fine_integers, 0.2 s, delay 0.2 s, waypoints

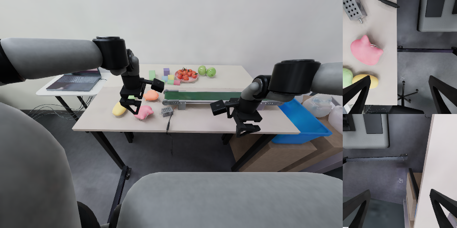R 350 -180 160, 0 0 -100, 100 0 0, 89. L 432 193 192, 1 1 -100, -100 1 -1, 90. Base. Camera 64 59 515, 70 0 -72, 0 -100 0
35037,-18042,15963,22207,22206,11,8932,43154,19269,19199,-22018,22180,-72,8955,0,0,0

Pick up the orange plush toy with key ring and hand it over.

35068,-17996,16065,22266,22237,-54,8932,43113,19232,19237,-22022,22060,-59,8934,1994,2,0
